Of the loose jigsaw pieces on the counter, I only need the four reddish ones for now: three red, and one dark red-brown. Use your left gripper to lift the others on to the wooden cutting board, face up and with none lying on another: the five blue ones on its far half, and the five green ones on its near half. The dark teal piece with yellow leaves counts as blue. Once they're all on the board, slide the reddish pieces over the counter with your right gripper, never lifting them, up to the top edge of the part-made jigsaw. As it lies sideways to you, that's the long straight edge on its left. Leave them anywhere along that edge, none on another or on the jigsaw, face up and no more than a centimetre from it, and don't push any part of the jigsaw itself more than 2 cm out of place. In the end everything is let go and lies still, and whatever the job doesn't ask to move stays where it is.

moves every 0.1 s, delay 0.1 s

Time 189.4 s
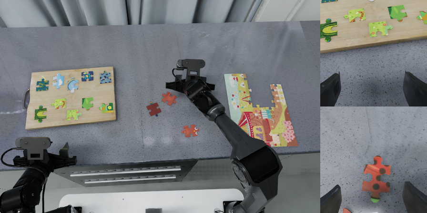C566 R529702366497578562600503501060 L421693300496568573600504502069

R509472496504501499500 L498518504490499497500
R509472496504501499500 L497517505491500498500
R508472496505501500500 L498517505491500498500
R508472496505501500500 L498517505491500498500
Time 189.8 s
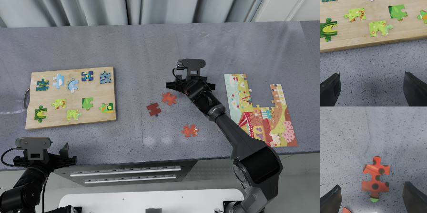C566 R529702365497579562600503501060 L421693300496568573600504502069

R508472496505501500500 L498517505491499497500
R508473496504501500500 L497517505491499497500
R508474497504501500500 L498517505491499498500
R508474497504501500500 L498517505491500498500
R508474497504501500500 L498517505491499498500
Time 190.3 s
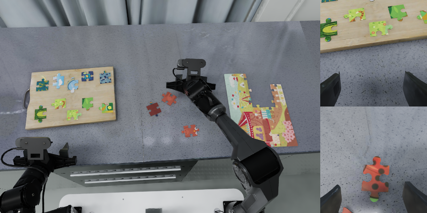C566 R530702366497579562600503501060 L421693300496568573600504503069

R508474496504501500500 L497517505491500498500
R507474496504501500500 L497517505491499498500
R507474496504501500500 L497517505491500498500
R507474496504501500500 L498517505491499497500
